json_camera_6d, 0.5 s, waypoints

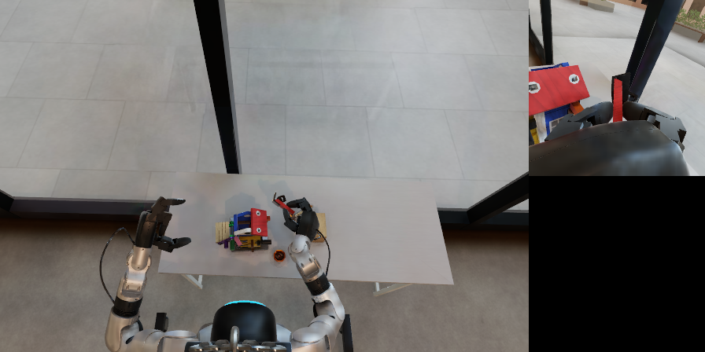R 71 102 995, -72 -44 53, 60 -79 14, 9, tips -19 82 125, -19 96 121, -51 43 53. L -196 109 783, 97 -14 22, -7 -95 -31, 92, tips 23 22 126, 24 125 126, 47 33 51. Camera 1110, 2 -45 -89
{"right": {"position": [0.071, 0.102, 0.995], "rotation": [-0.357, -0.421, -0.834, 0.595, -0.790, 0.145], "gripper": 0.009, "thumb": [-0.019, 0.082, 0.125], "index": [-0.019, 0.096, 0.121], "middle": [-0.051, 0.043, 0.053]}, "left": {"position": [-0.196, 0.109, 0.783], "rotation": [-0.253, -0.284, 0.925, -0.065, -0.949, -0.309], "gripper": 0.092, "thumb": [0.023, 0.022, 0.126], "index": [0.024, 0.125, 0.126], "middle": [0.047, 0.033, 0.051]}}

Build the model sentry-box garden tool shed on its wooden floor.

{"right": {"position": [0.059, 0.111, 0.902], "rotation": [-0.309, 0.087, -0.947, 0.563, -0.786, -0.256], "gripper": 0.000, "thumb": [-0.019, 0.082, 0.125], "index": [-0.019, 0.096, 0.121], "middle": [-0.051, 0.043, 0.053]}, "left": {"position": [-0.172, 0.110, 0.805], "rotation": [-0.066, 0.185, 0.980, -0.177, -0.969, 0.171], "gripper": 0.098, "thumb": [0.023, 0.022, 0.126], "index": [0.024, 0.125, 0.126], "middle": [0.047, 0.033, 0.051]}}
